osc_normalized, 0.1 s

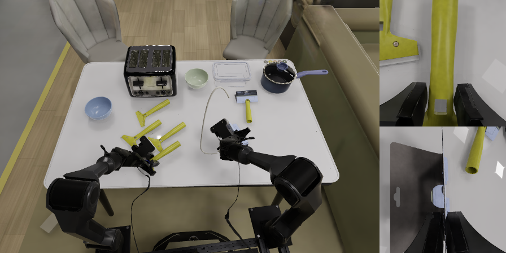R 368 -204 95, 61 -36 -70, 26 -75 61, 1. L 305 158 38, 30 -46 -84, -83 -56 1, 23. Camera -86 27 906, 54 -4 -84, -6 -100 0

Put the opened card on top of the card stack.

[0.031, -0.057, -0.028, -0.002, 0.016, -0.015, 1.00, -0.001, -0.002, -0.025, 0.000, 0.000, 0.000, 1.00]
